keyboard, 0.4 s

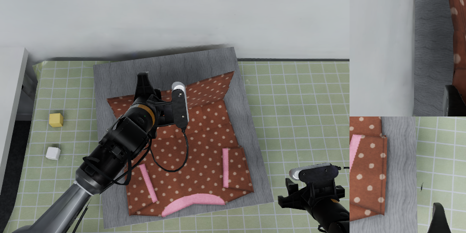R 298 788 151, -9 80 59, 99 0 16, 43. L -44 682 329, 16 71 69, 10 68 -73, 12. Camera 1005, 0 93 38, 100 0 0

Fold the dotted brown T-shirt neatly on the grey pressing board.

L> d9 r4 s47 i3 j1 x12
